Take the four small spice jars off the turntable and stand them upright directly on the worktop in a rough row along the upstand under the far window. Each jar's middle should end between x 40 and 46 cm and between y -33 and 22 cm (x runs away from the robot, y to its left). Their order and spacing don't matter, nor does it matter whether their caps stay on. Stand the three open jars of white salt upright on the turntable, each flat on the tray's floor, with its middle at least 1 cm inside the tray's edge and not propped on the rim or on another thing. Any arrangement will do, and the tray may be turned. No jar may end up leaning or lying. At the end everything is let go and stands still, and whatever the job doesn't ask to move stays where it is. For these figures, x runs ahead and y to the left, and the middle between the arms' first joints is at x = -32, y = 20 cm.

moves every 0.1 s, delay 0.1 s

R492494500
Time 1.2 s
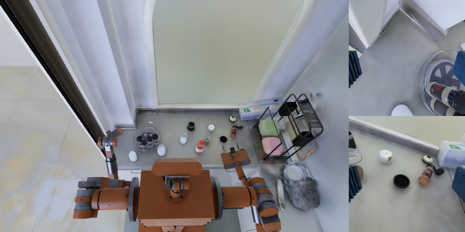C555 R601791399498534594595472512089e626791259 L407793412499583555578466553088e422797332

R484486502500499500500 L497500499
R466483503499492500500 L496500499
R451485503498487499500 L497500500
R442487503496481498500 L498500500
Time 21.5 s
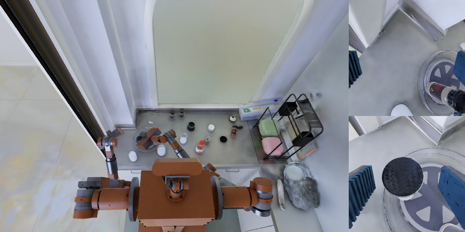C555 R446804416442570540557500582061e547780342 L407793412499583556578466553088e422797332

R494513504e504497510
R498506504500500499460
R500502500500500499460
R500499500500500500460
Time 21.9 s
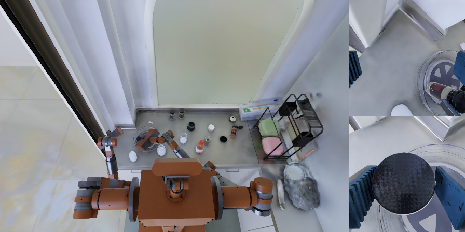C555 R444809417442571540557500582046e548779344 L407793412499583556578466553088e422797332

R500500500500500500460
R500500500500500500460
R500500500500500500460
R500490500
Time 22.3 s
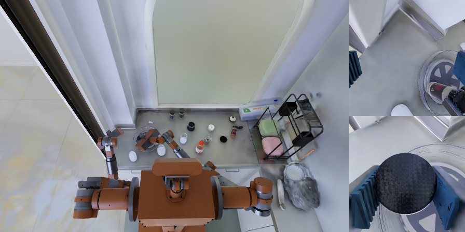C555 R444808417442571540557500582041e548779344 L407793412499583556578466553088e422797332

R500479500
R499472501
R499471501
R499482501e502494510
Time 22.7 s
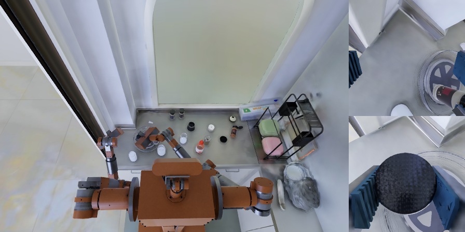C555 R444801417442572540557500582041e547777346 L407793412499583556578466553088e422797332

R499494501e504498507
hold
hold
hold
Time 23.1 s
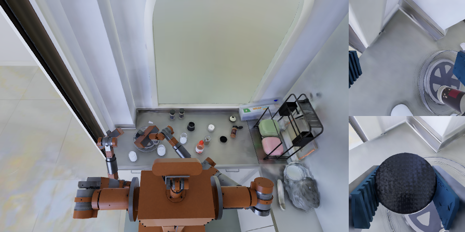C555 R444797417442571540557500582041e548775349 L407793412499583556578466553088e422797332

R509498509
R518496518
R532492531500503500490
R541489539500505500490
R546488545501506500490
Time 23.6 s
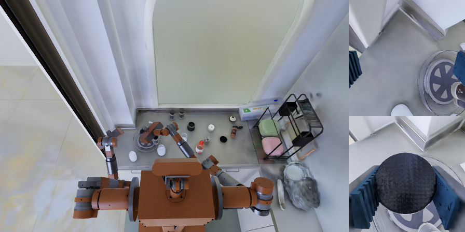C555 R455795429444571541559500580041e553775354 L407793412499583556578466553088e422797332

R548488545501506500490
R550488545500507500490
R551487544500507500490
R551487542500507500490
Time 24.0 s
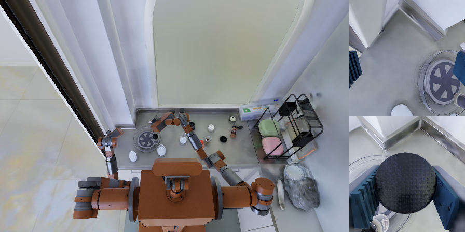C555 R473790445447571546566500575041e562773362 L407793412499583556578466553088e422797332

R552487541500507500490
R554487539501507500490
R555487538501507500490
R557488535500507500490
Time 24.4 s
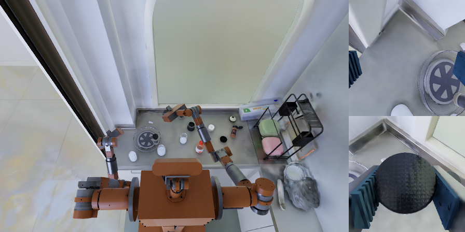C555 R494785462452571552573500568041e572770369 L407793412499583556578466553088e422797332

R558487532500507500490e519493510
R561487529500508500490e518494508
R560487525500507500490
R560498524500507500490
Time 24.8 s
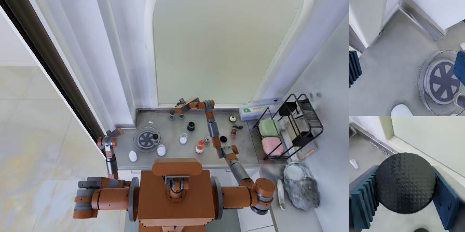C555 R518780476458571556580500560041e581767374 L407793412499583556578466553088e422797332

R559509524500507500490
R544534517500507500490
R529553512500507500490
R515559504499504500490e498521482
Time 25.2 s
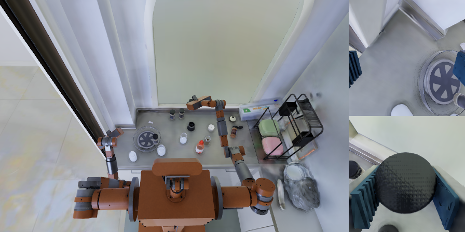C555 R539788486464570561586500551041e590769374 L407793412499583556578466553088e422797332

R507554501499502500490e495518484
R502540500
R500529499
R500519499
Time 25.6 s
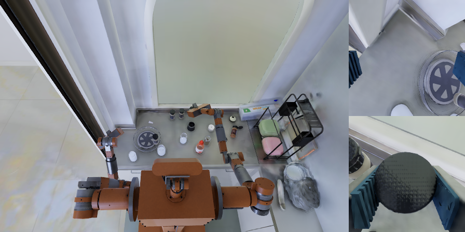C555 R543809486466571561587500549041e590775368 L407793412499583556578466553088e422797332

R500513499
R500507500500500500521
R499503500500500500521
R499501500500500500518
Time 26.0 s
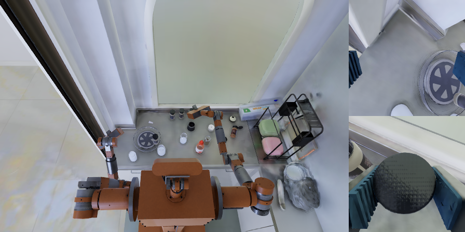C555 R543813486466571561587500549049e590777367 L407793412499583556578466553088e422797332

R500500500500500500506
hold
hold
R502491495
R505482490
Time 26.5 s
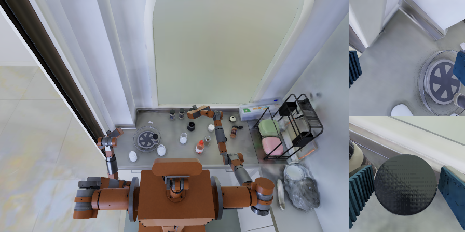C555 R542812486466571561587500549061e589777366 L407793412499583556578466553088e422797332

R493478477
R480477465
R465482458500497500500
R456487456500494500500
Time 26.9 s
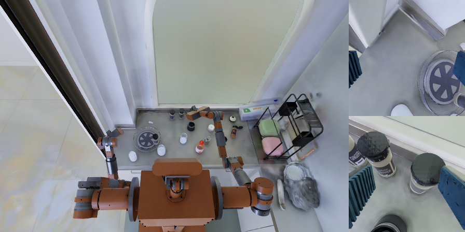C555 R538803475465571561587500549061e588781362 L407793412499583556578466553088e422797332

R453492455500493500500
R453493456500494500500
R451495456500494500500
R450495457500493501500
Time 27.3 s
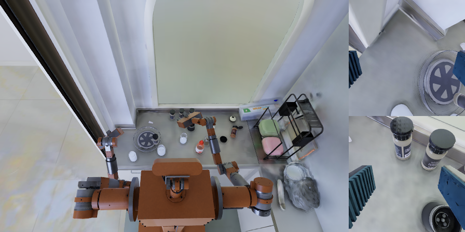C555 R519799456460571558582500557061e581786354 L407793412499583556578466553088e422797332

R451496457500493501500
R451496457500494500500
R450497456500494500500
R449496457500493500500
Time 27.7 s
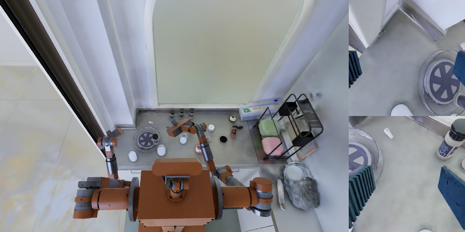C555 R499797437455571554577500564061e571789346 L407793412499583556578466553088e422797332

R452497460500494500500
R455497462500495501500
R467498471
R477498480
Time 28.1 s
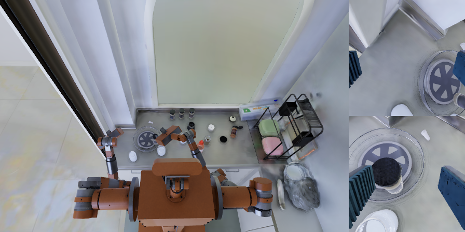C555 R480796421450571550571500570061e562789339 L407793412499583556578466553088e422797332

R489499490
R497500497
hold
hold
